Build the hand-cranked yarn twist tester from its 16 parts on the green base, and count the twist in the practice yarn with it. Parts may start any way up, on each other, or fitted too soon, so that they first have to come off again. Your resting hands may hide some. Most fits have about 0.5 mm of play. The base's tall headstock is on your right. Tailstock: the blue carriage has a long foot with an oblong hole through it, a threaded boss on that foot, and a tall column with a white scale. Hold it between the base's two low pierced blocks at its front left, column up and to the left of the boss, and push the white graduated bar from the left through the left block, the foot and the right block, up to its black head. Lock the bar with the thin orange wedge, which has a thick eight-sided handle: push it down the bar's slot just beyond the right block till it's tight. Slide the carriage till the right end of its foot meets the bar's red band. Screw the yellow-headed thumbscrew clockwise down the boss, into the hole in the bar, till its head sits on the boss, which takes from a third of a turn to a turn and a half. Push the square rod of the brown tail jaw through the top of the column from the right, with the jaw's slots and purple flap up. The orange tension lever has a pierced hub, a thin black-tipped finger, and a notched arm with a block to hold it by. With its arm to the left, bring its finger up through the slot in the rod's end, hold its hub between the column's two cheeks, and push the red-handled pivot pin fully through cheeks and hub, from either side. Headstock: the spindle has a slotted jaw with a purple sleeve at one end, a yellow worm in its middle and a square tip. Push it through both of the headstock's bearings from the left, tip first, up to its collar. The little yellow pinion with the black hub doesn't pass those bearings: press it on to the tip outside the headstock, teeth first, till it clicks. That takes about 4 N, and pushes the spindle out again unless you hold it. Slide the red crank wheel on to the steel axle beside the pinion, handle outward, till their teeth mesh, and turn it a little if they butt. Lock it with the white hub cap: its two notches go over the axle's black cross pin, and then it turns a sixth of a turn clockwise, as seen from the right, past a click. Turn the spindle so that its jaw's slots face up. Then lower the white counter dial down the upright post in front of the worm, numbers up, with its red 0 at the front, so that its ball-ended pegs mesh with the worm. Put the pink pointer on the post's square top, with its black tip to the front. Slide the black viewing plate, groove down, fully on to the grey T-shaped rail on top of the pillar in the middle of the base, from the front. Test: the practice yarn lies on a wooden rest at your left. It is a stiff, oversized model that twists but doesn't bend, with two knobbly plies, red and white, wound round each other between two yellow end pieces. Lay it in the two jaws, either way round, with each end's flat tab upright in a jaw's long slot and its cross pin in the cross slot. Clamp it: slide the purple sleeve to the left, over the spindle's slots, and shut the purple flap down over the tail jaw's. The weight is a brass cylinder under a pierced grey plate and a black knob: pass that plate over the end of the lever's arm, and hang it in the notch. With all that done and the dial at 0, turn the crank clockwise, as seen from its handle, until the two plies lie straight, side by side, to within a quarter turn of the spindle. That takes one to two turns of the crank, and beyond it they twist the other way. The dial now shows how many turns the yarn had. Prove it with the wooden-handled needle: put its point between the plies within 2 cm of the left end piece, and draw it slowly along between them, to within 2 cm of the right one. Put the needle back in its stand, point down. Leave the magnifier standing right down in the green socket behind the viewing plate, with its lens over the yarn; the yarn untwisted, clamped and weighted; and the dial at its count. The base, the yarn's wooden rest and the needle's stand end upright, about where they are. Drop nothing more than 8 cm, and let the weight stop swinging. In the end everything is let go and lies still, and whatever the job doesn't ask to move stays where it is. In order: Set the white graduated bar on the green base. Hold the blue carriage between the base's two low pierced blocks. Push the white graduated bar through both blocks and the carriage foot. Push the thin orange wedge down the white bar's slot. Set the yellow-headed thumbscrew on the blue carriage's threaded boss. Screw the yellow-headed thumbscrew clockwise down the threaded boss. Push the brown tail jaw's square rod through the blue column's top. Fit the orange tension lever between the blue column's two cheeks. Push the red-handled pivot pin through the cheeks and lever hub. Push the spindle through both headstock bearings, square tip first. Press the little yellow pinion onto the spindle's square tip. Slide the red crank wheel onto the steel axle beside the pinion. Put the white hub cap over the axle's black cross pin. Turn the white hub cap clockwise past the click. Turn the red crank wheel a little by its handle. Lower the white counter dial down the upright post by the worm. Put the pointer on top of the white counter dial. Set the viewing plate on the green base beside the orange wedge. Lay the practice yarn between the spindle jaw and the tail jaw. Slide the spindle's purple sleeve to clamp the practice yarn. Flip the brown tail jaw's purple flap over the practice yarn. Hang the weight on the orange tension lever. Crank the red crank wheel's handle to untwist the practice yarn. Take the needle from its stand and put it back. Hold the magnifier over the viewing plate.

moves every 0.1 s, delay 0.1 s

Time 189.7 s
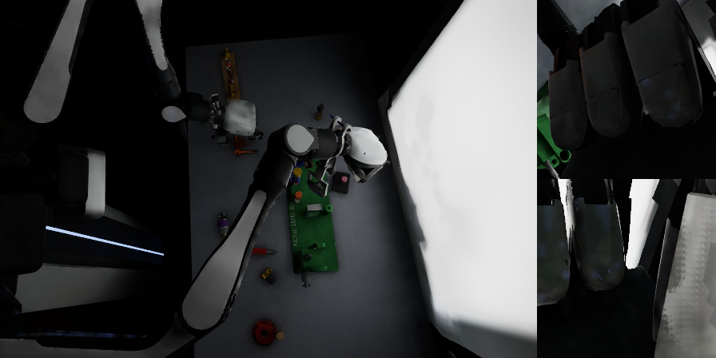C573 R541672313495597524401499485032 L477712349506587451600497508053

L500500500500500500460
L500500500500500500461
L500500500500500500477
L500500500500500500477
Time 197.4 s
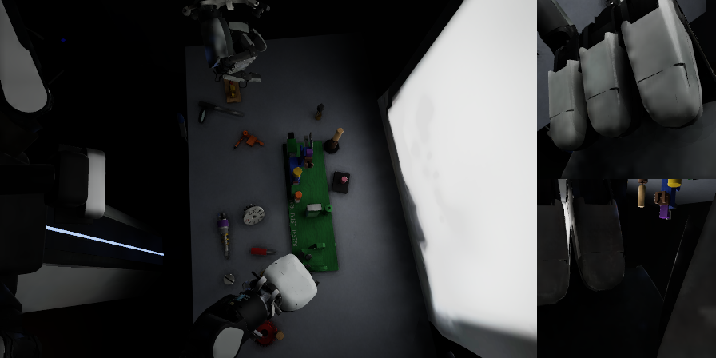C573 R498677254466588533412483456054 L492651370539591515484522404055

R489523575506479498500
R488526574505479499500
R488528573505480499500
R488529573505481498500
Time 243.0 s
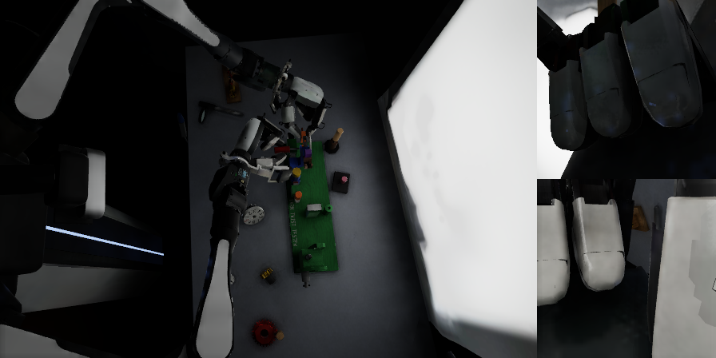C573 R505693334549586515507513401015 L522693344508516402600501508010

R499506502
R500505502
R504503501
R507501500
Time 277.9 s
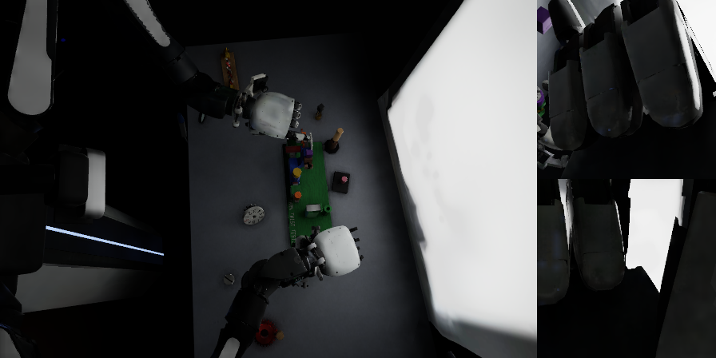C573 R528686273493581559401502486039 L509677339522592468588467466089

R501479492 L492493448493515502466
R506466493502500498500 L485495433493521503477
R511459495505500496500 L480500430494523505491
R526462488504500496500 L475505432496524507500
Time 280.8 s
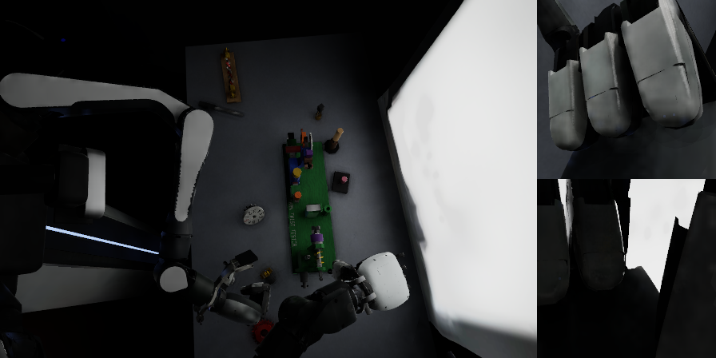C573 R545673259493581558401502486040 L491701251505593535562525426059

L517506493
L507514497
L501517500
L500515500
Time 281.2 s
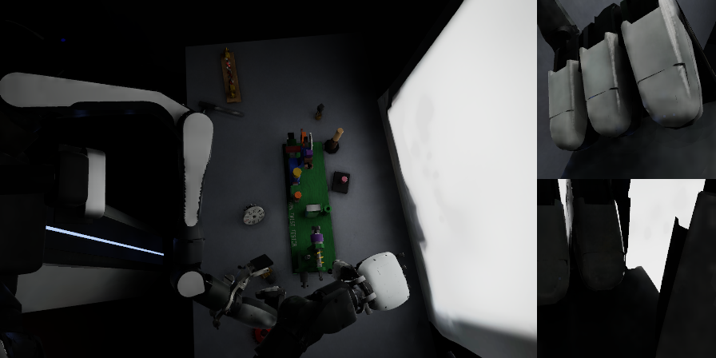C573 R545673259493581558401502486040 L498702249506593535563524426059

L501509499
L500507499
L499506499
L498508500
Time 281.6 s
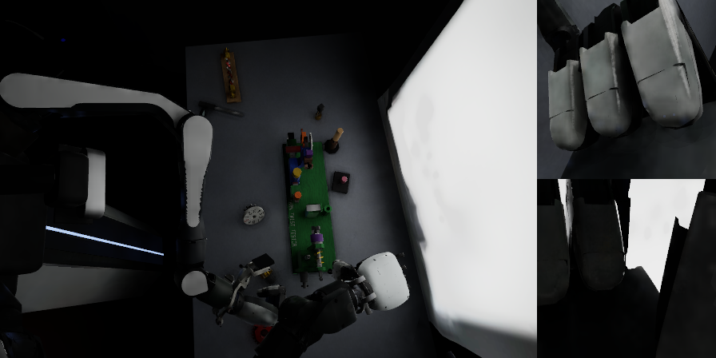C573 R545673259493581558401502486040 L499706250506593535563524426059

L498509500
L499508500
L499505499
L499503499
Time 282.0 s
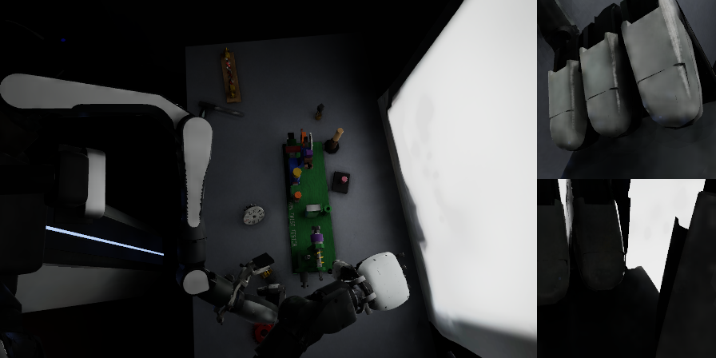C573 R545673259493581558401502486040 L499709250506593536563524426059

L498501498
L498501498
L498501499
L499501499
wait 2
L498502499
L498505499
L498506500
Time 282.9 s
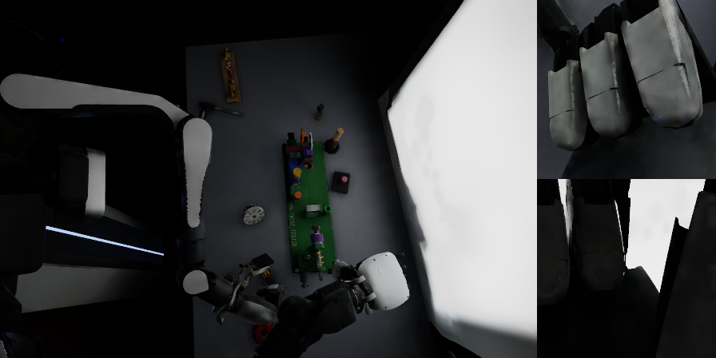C573 R545673259493581558401502486040 L499709250506593535562524426059

L499506500
L499505501
L500500500500500500500
hold
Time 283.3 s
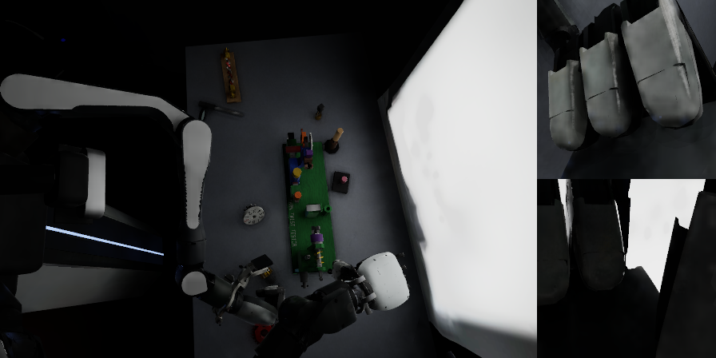C573 R545673259493581558401502486040 L499710250507593535562523425059

hold
hold
L500501500500500500460
L500500500500500500460
L500500500500500500460
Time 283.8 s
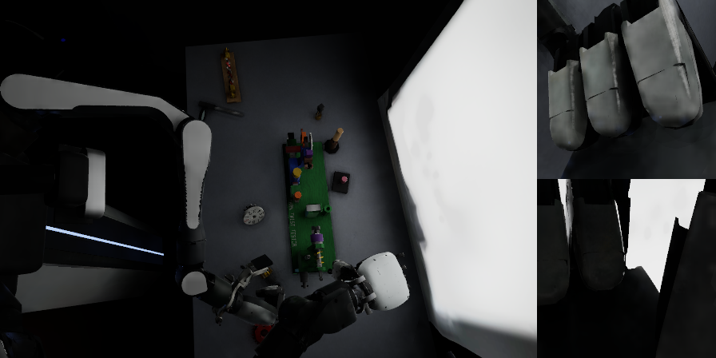C573 R545673259493581558401502486040 L498710250507593535562524425041

L501500500500500500470
L501500501500500500470
L500500500500500500470
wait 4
R500488514502488494540 L500486500
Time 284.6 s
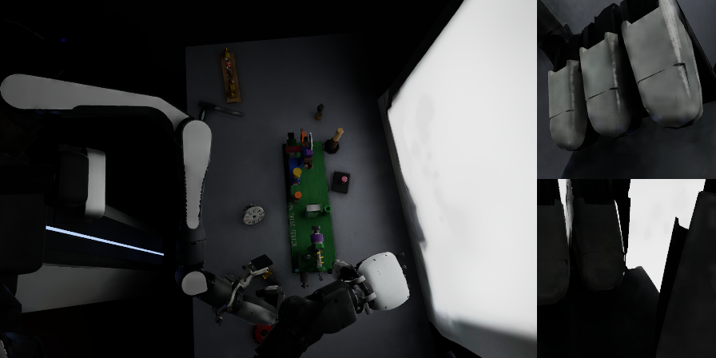C573 R545673259493581558401502486040 L498710250507593535562524425034

R500476529504477488540 L500472500
R492473534505471487540 L500463504507503493490
R485475532503469489530 L501460510515505486490
R476484523499469493520 L495471514520507483490
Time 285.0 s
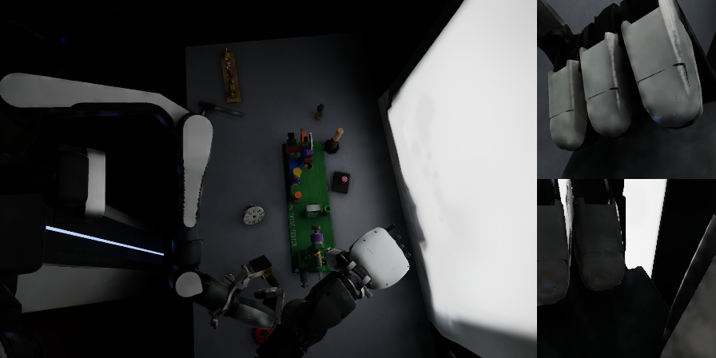C573 R542666270486580558412516456076 L499700250514590542561525425034

R472488516497469494512 L491480515523508481490
R466496506493470498508 L489485514524509480490
R463501500491470499506 L489486514524509481490
R462507489488471501505 L490486515524508481490
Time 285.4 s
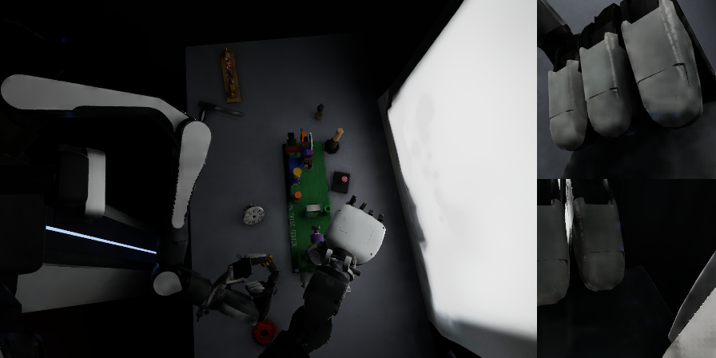C573 R530664276469585542440517422088 L497691257542563565561534428034

R461512480486473503500 L492485517524508480490
R464515468483476505500 L492486518524508480490
R465516461480477505500 L492486519524508480490
R480508474488487503500 L494485523524508479490
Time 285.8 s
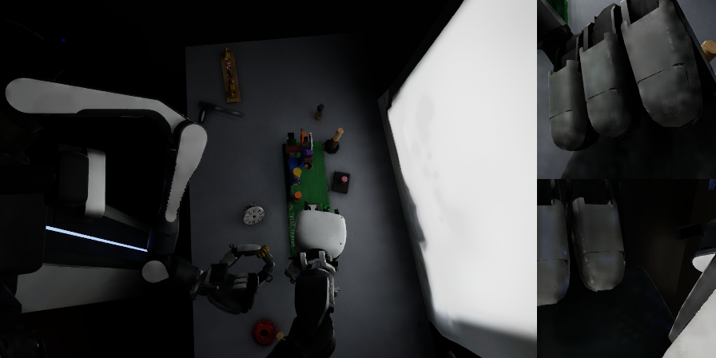C573 R514670267456590507474494404089 L494684262565523573562541433034

R493500492497496502500 L495484524525508479490
R501497499 L496484525525508480490
R501498500 L497483526525508480490
R502498500 L497481527525508479490
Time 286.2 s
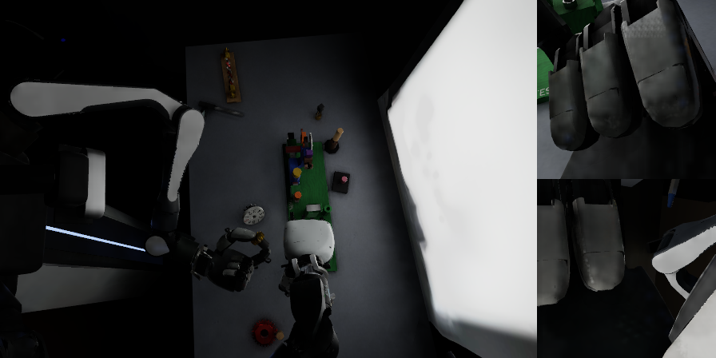C573 R511671262454589496482487403089 L492677269574477564566545440034

R502499500 L496480528525508479490
R501499499 L496476531525508479490
L496473533525509479490
L499482524515505487490
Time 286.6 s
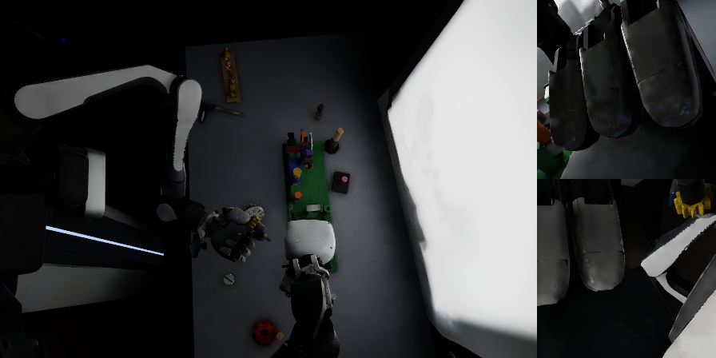C573 R511671262454589497482487403089 L489669278568438539572545447034

L502492513506501495490
L501498502
L498499499
hold
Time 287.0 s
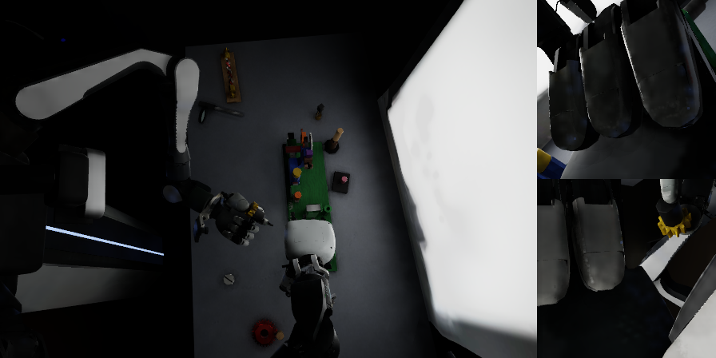C573 R511671262454589497482487403089 L489666283564429531574544450034

hold
hold
hold
R496494510504506510460
R492488520508511520460
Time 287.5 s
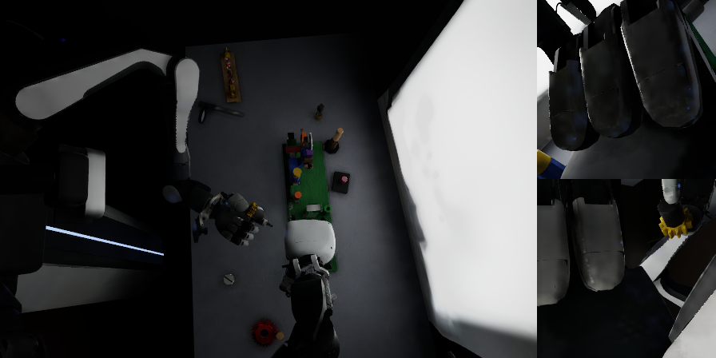C573 R510670263451587499480487403085 L489666283564429530574544449034

R495487523509512523462
R497489522509512523478
R497491519508513523490
R496494517507513524500
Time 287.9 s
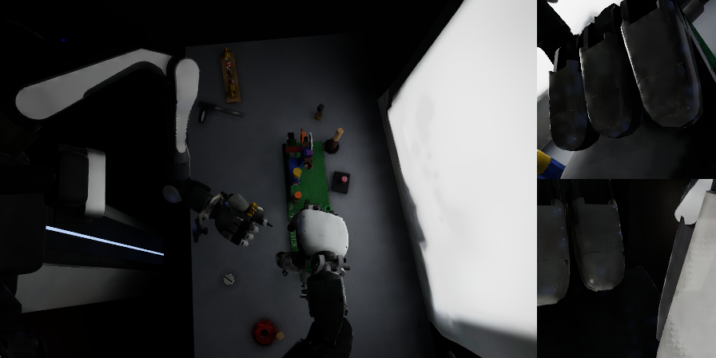C573 R507663271427565521466492406045 L489666282564429530574544449034

R493497518508513524500
R491499518508513524500
R483506517504508516500
R476512516500504508500
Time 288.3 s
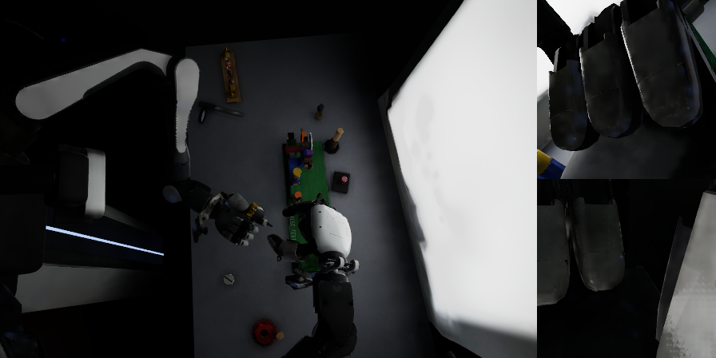C573 R504659279416534542452490413044 L489666283563429530574544449034

R474511514500501503500
R474509511
R480508507
R485508505
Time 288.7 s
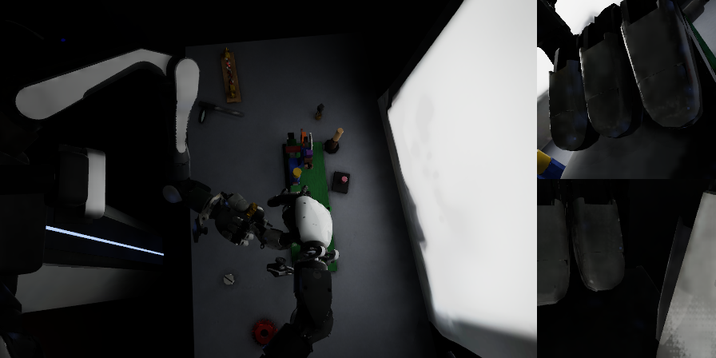C573 R496662284415529544451488413044 L489666283563429530574544449034

R491505503
R496503500
hold
hold
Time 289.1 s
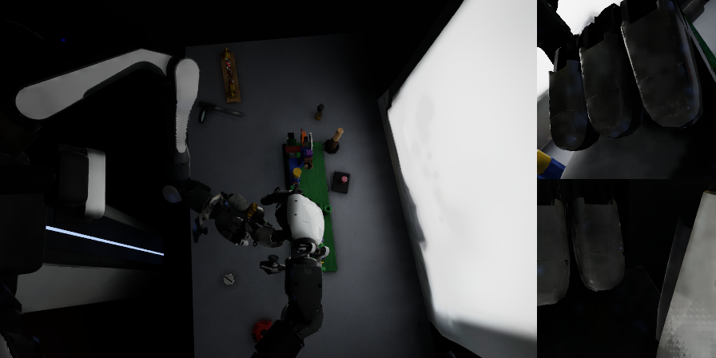C573 R493664285415530544451488413044 L489666283563429531574544449034

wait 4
R500500501500500500460
R500500501500500500460
R499500500500500500474
R500500500500500500486
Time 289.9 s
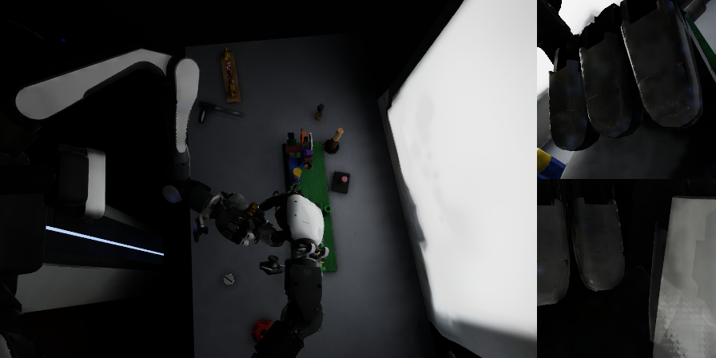C573 R493664285415530543451488413018 L489666283564429531574544449034

R501500501500500500486
R501500501500500500486
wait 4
L500499499500500500530
L500500499500500500530
L500500500500500500524
L502501502499499501514
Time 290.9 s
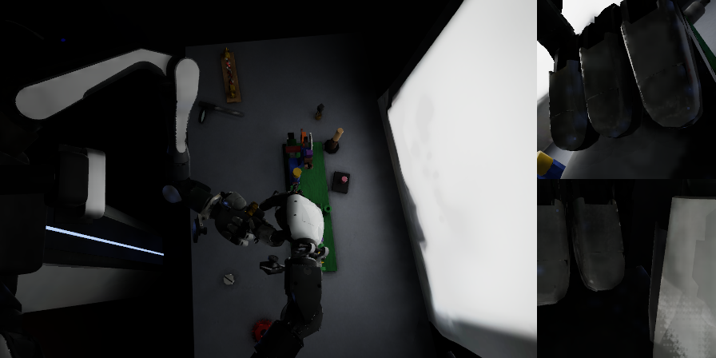C573 R493664285415530543451488413018 L489665282563428530574544449046

L502501501499499501509
L501501500500499500506
L500500500500500500505
hold
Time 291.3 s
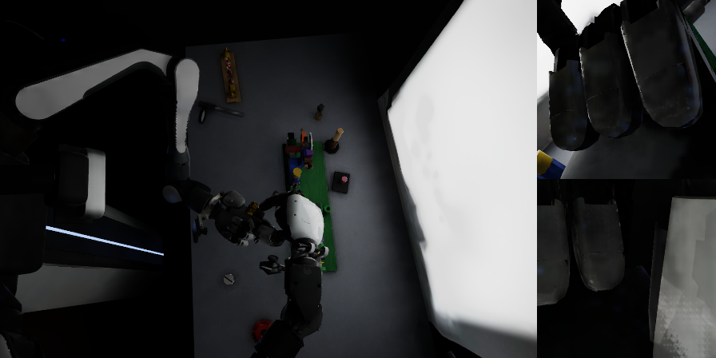C573 R493664285415530543451488413018 L489665282563429530574544449053

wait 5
L495507497
L490512495
L488514494
L492509495
L494507496
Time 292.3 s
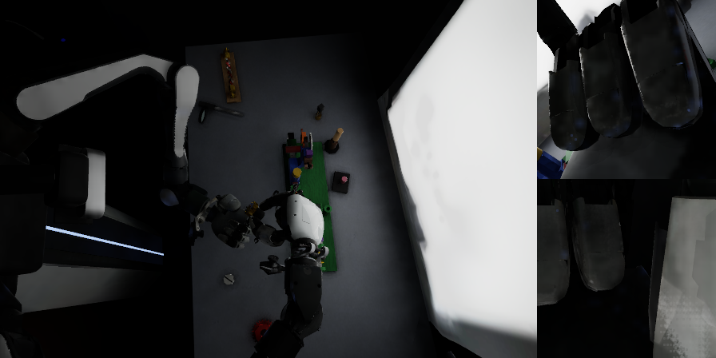C573 R493664285415530544451488413018 L486669281564429530574544449054

L494506497
L493507497
L494507497
L495506497
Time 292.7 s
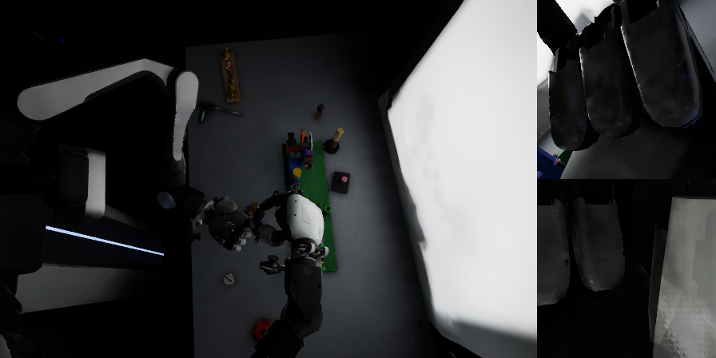C573 R493664285415530544451488413018 L484671280563429531574544449054

L495505497
L494505497
L496504498
L498502499
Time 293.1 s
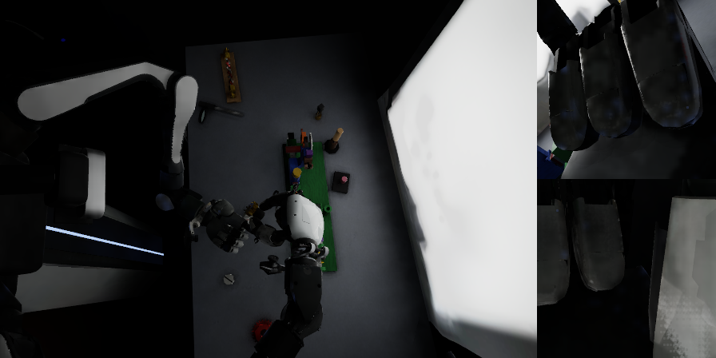C573 R493664285415530544451488413018 L482673279563429531574544449054

hold
hold
hold
R505504474494503496490 L499501500500500500538
R511509447487506491490 L500501500500500500538
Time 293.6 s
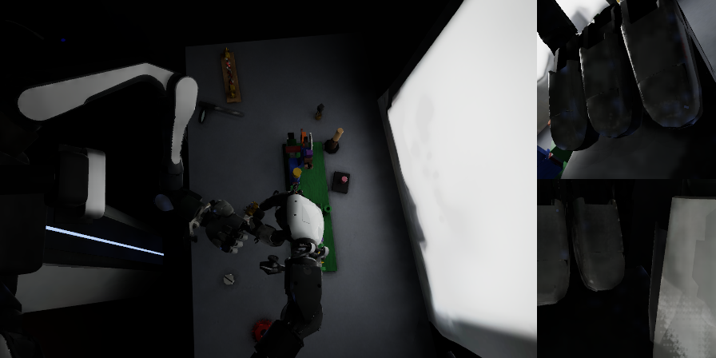C573 R493665284415531543451487414018 L482673279563429531574544449058

R516508431485510489490 L509496503488496506529
R518505428486513489490 L519492506477493513516
R516503428486515490490 L520490504472492515510
R515504428486517490490 L516490501472492514507
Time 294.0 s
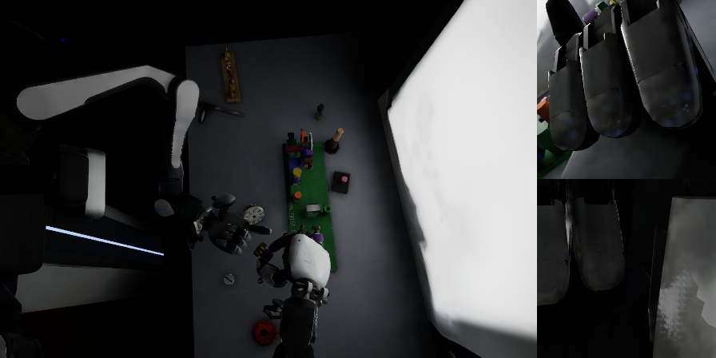C573 R498670261425552542440477423018 L487673282568444548573542446086

R518502428486519488490 L514494501472492514505
R519501428487522486490 L514495501472492515500
R525497432489524483490 L513495501472492515500
R529494435490527482490 L512495501472492515500
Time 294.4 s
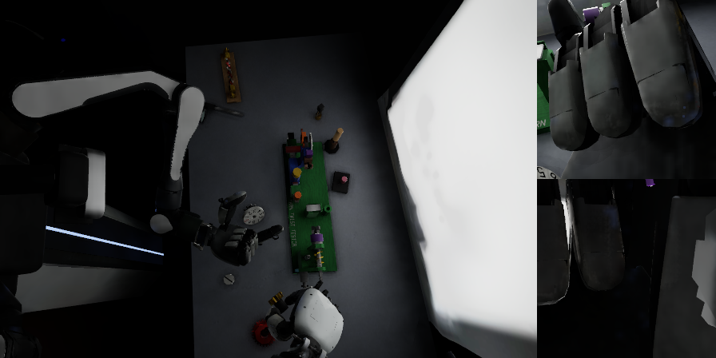C573 R507672232452574547417478449018 L494671284567489573572533439089

R536490446494527480490 L512495501472492514500
R541486456498526478490 L512496502472492514500
R541504490505522486490 L512497502473492514500
R538524519509518496490 L513497502473492515500
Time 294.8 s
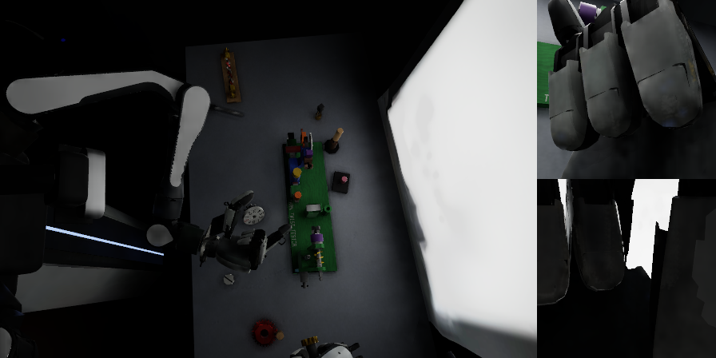C573 R522668217488582556402499479018 L498671284558529577573524436089

R523543545509509507490 L514497505473491515500
R509551562511502512490 L515496506473491514500
R500542560508499511490 L515497506473492514500
R496532553505498508490 L515499507473492514500
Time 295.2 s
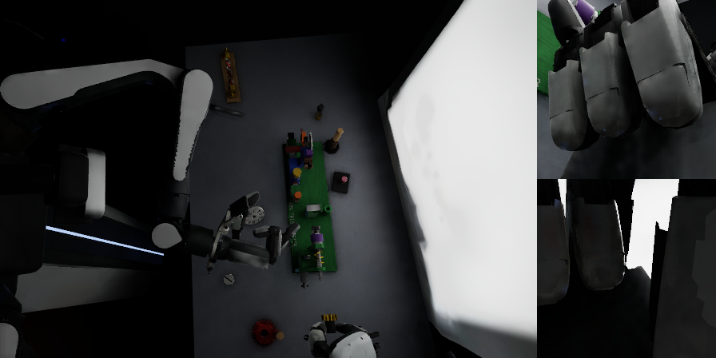C573 R530680230492573568400494495018 L503672285538568563577515438089

R498516533503499503490 L516500508474491514500
R499506515 L516500509474491514500
R500502504 L517501510473491514500
L518502511473491514500
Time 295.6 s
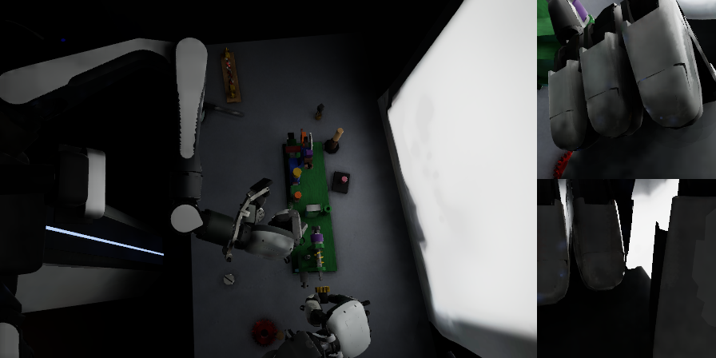C573 R529687241488570570401489494018 L507674286514593533582508443089

L519504512473491514500
L520506514473490514500
L521508515473490514500
L522509515473490514500
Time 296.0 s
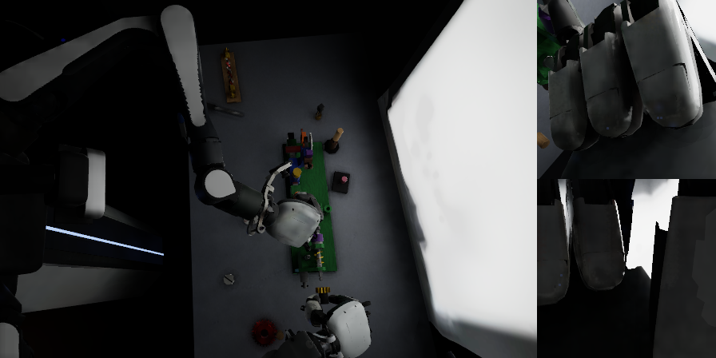C573 R529686240488570570401489494018 L513677288491599495587505450089

L525514516473490514500
L528518516473490515500
L519512514484494509500
L510504511495497502500
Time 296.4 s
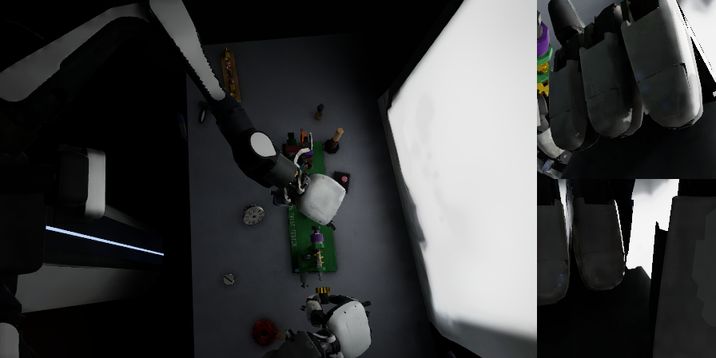C573 R529686240488570570401489494018 L521682292475588459591506459089

L502499502
L499499497
L499499498
hold
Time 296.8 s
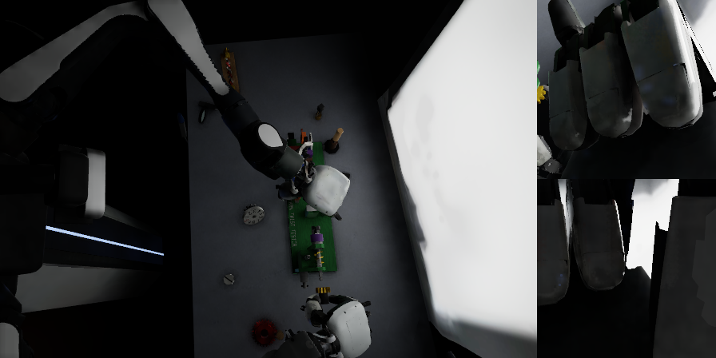C573 R529686240488570570401489494018 L523683294476586456592506461089

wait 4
R499500502499499503490
R498500505499499506490
R500498509501499503490
R502497511
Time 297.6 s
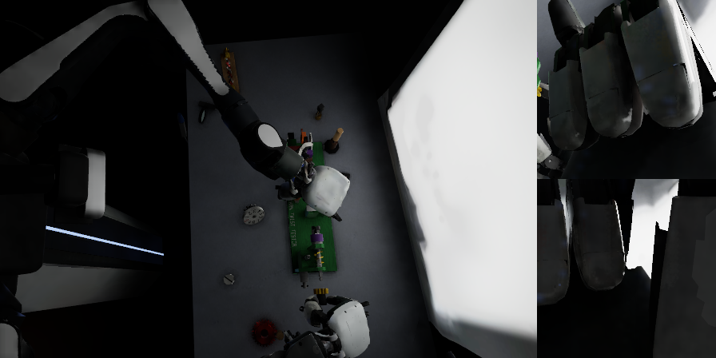C573 R529687240485571569401484494018 L522683294475586456592506460089

R501499507
R500499504
hold
hold
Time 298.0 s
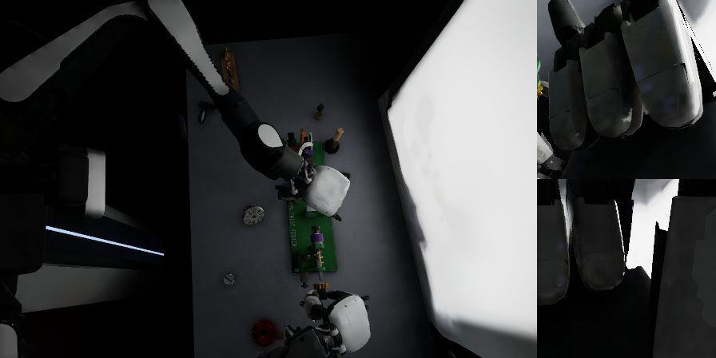C573 R529687243484570569401484493018 L522683294475586456592506460089

hold
R501499501
R501499503
R501499503
R500499502
hold
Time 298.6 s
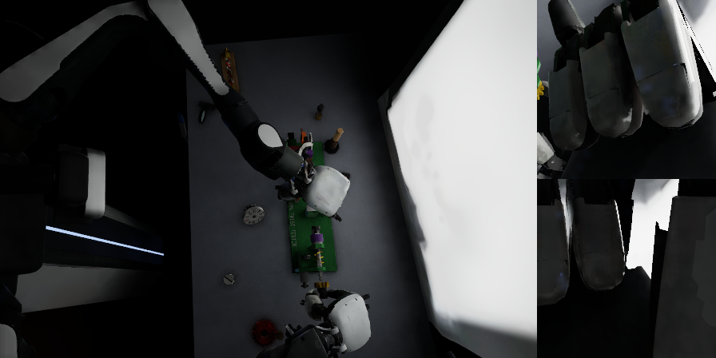C573 R529687243484570570401485493018 L522683294475586456592506460089

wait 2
L513503486496512495500
L526506473493524490500
L528506469492529487500
L524505469491528486500
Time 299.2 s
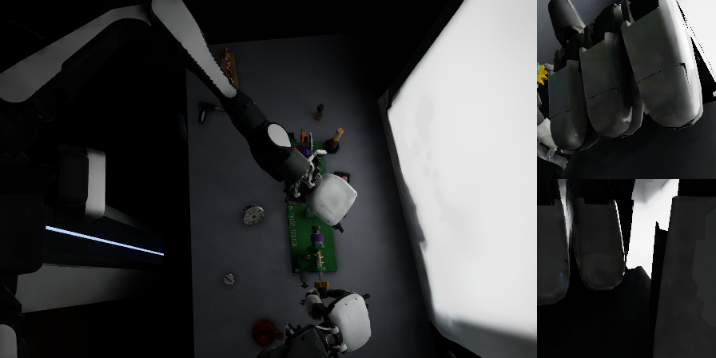C573 R529687243484570570401485493018 L528683287475586457581494441089

L518503473490528485500
L514502477491528484500
L506500481490527483500
L501499484490526482500
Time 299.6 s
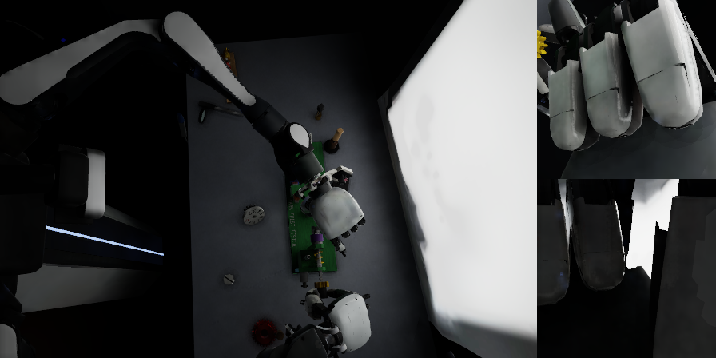C573 R529687243484570570401485493018 L535683277477586455548470418089

L493497488489526483500
L489496492489526483500
L482494497488525482500
L476494501487525482500
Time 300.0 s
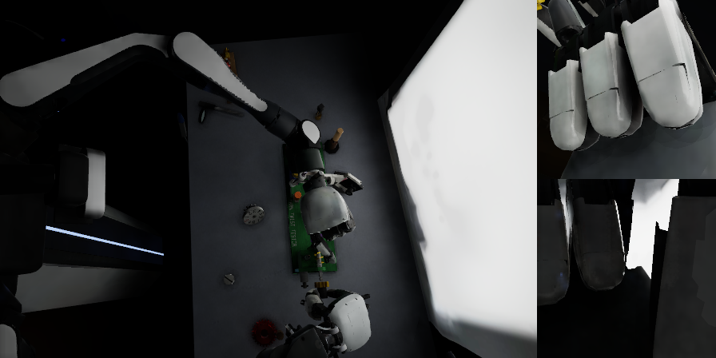C573 R529687243484570570401485493018 L532680273483585450506450414089

L483498502492515491500
L494502501498505498500
hold
hold
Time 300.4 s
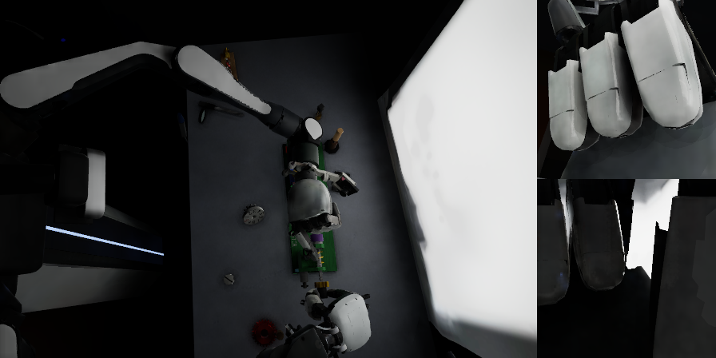C573 R529687243484570570401485493018 L526680273483582446485444419089

hold
L501500497
L501500494
L501500495
L501500495
L501500494
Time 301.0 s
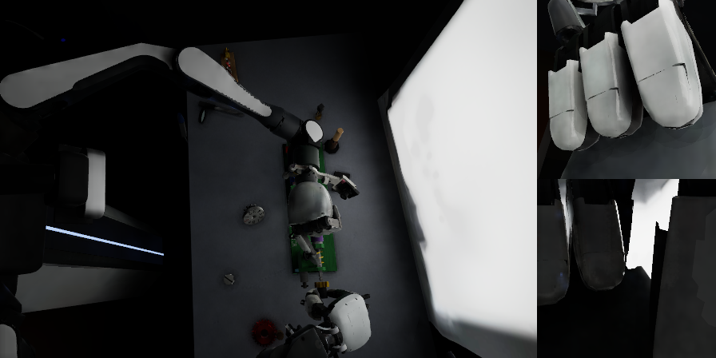C573 R529687243484570570401485493018 L527680272483582446485443419089

L500500495
L500501494
L500501493
L500501493
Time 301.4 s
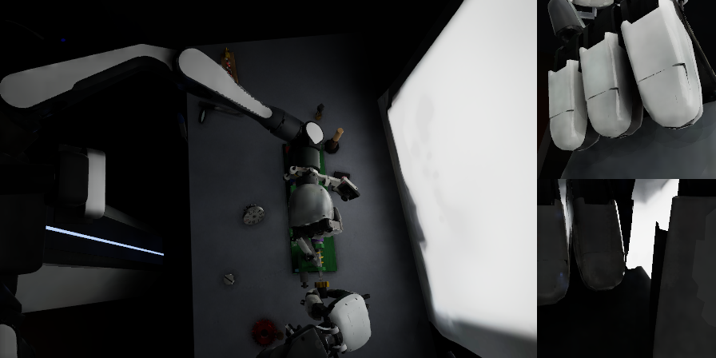C573 R529687243484570570401485493018 L527680271483582446486443419089

L500500500
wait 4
L500500499
hold
hold
hold
L500500496
L500500496
L500500496
L500500495
L500500495
L500500495
L500500495
L500500495
L500500495
L500500495
L500500495
L500500494
L500500494
L500500494
L500500494
L500500494
L500500494
L500500493
R500500502 L500500493
R500500504 L500500493
